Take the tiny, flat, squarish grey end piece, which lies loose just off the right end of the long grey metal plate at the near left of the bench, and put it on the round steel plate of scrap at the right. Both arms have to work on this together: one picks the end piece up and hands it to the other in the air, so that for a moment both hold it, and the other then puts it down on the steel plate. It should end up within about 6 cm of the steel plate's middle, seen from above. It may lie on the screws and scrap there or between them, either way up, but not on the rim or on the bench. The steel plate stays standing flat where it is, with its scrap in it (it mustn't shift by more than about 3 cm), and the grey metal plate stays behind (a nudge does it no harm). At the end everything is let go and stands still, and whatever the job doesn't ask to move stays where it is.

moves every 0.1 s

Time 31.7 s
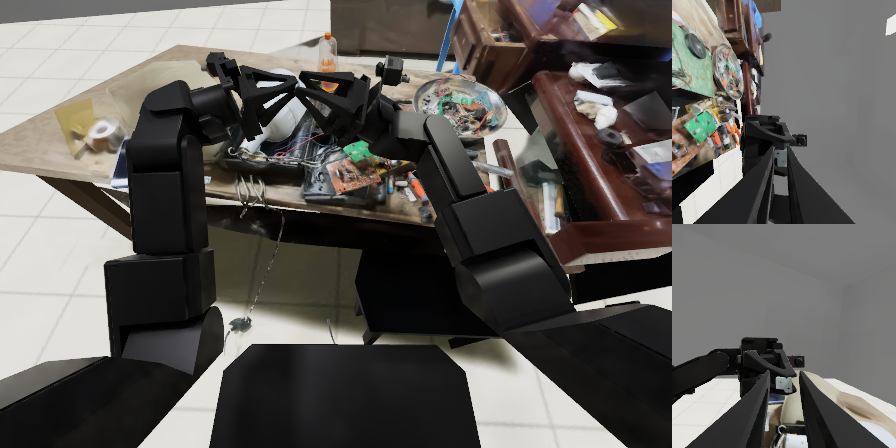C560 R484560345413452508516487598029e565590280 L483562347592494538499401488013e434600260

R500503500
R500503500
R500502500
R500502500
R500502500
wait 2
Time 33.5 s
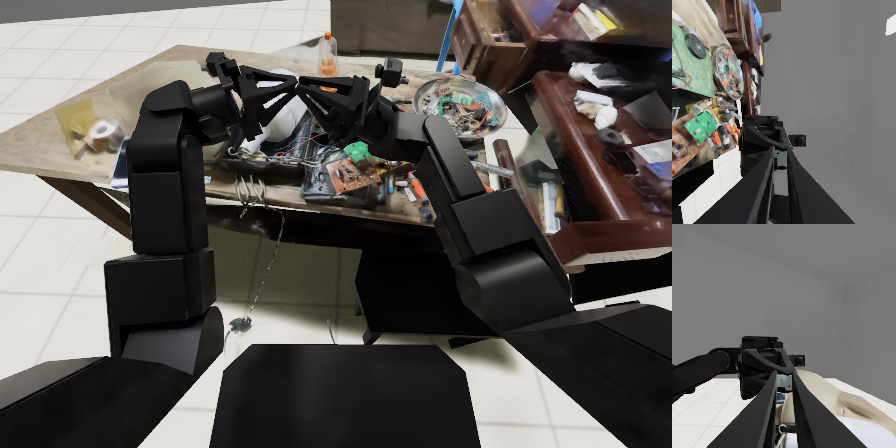C560 R484560345412452508516487598014e565590280 L483562347592494538499401488013e434600260

hold
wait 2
L500500500500500500517
L500501500500500500517
L500500500500500500511
hold
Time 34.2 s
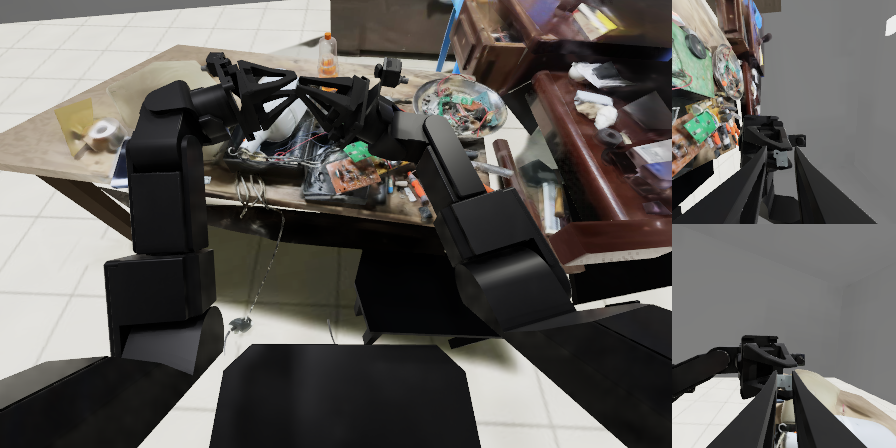C560 R484561345412453508515487598014e565590279 L483562347592494538499401488028e434600260

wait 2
R506501500 L497500501
R511502500499502499500 L493500501
R523505503494507495500 L483501503
R536507505491511493500 L473501506
R528510500495508496500 L476502508e476493501
R526510502495506496500 L479503508e477493501
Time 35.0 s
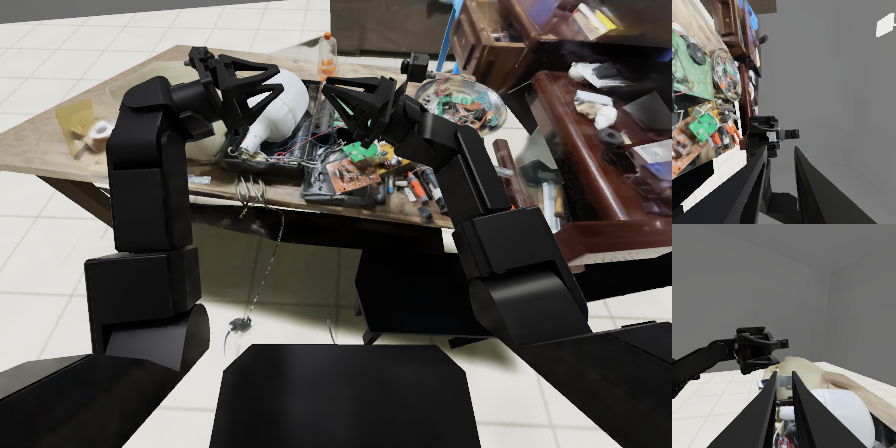C560 R494562348410462521525496597014e571593273 L477560347592493538498401486028e429599260

R529507508493508494500 L480508506
R533507508494509494500 L479505507
R536511510493509494500 L476504508
R533511511492509493500 L474503508e478492500
R531509511493508494500 L476504508e477491499
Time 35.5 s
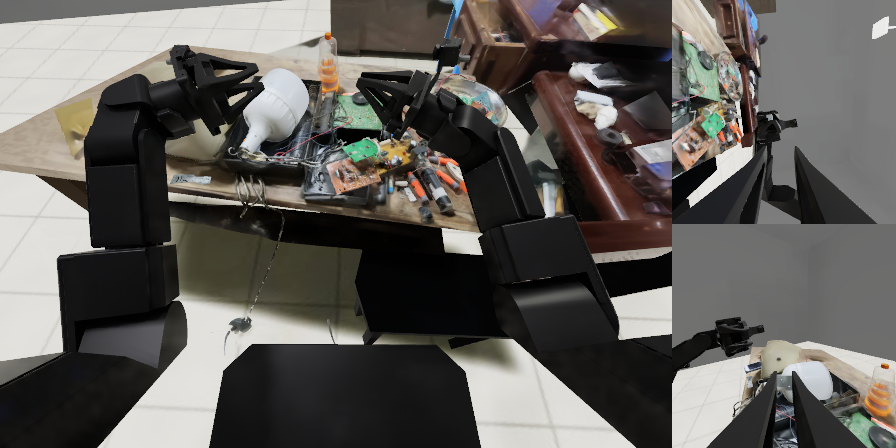C560 R509564355411476539539504592014e579593270 L469560349593492537498401486028e422597260

R532509511493508494500 L481507507498499502500
R533512514492509493500 L489505505
R531510512493508494500 L492504505
R531510514493508494500 L492504504
R531510516493509493500 L493503504e486494499
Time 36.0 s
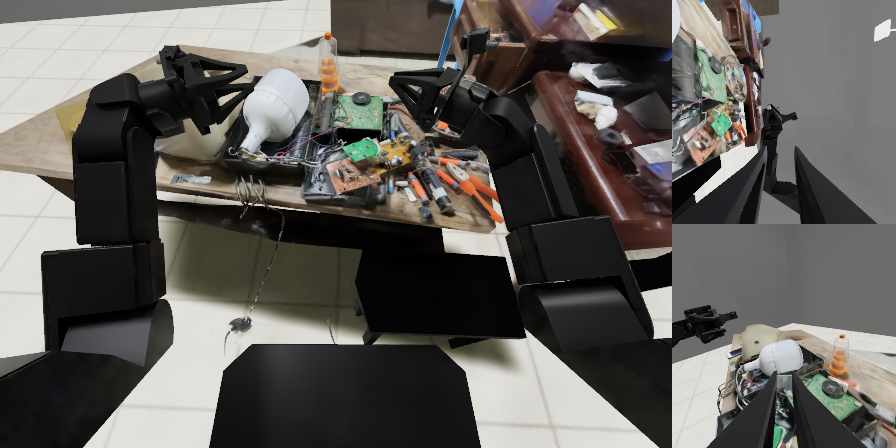C560 R521569362415491552551511585014e586591268 L466561350593494537498401487028e418595260

R530508516493509494500 L494503503e485494498
R530506517493509494500 L494508503498499503500
R531505520493509493500 L496506503
R530503520494508494500 L498505502
R532505521494509494500 L498503502
